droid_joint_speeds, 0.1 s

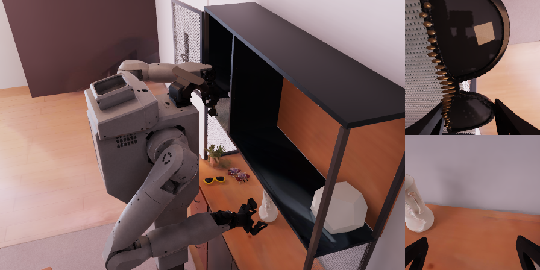R joints 44 -3 -3 133 -4 -20 1, 366 -238 303, 93 2 -36, 2 -100 0, 89. L joints 39 88 -37 -121 -11 16 92, 439 436 526, 9 14 -99, -96 28 -5, 50. Torso joints -65. Base. Head 17 58. Camera -331 -1142 1521, 34 75 -56, 91 -42 0

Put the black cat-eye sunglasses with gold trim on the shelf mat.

[0.00, 0.00, 0.00, 0.00, 0.00, 0.00, 0.00, 0.01, 0.11, -0.26, 0.06, 0.42, -0.04, -0.16, 0.17, 0.49, 0.000, 0.000, 0.000, 0.00, 0.00, 0.00]
